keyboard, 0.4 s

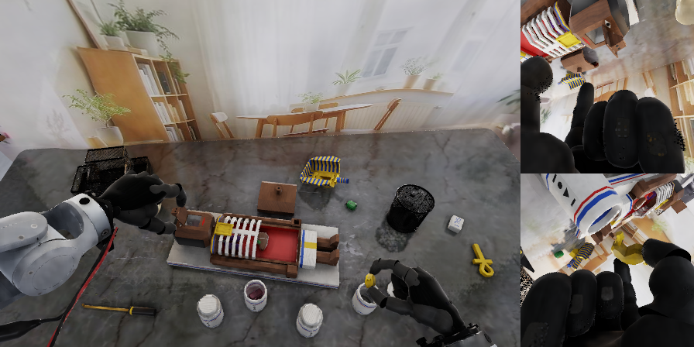R 210 595 241, -94 17 29, -30 -1 -95, 26, tips -14 -132 216, -1 -159 198, -6 -114 116, 1 -118 100, 4 -112 83. L -182 516 345, 55 83 -6, 15 -2 99, 40, tips -22 143 198, -12 187 191, -14 134 98, -5 130 90, 3 129 80. Camera 711, -1 75 66, 100 2 0

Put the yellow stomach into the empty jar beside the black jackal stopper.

R> d5 s8 k1 e2 j2 x26 L> z2
